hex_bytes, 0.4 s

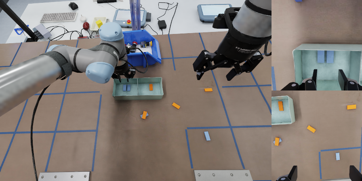R 231 357 203, 0 99 -11, 100 -1 -7, 89. L -96 580 337, 0 100 0, 100 0 0, 39. Camera 696, -5 91 42, 100 5 0

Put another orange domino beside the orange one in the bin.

80080080080080080000072C4E55F680080080000F
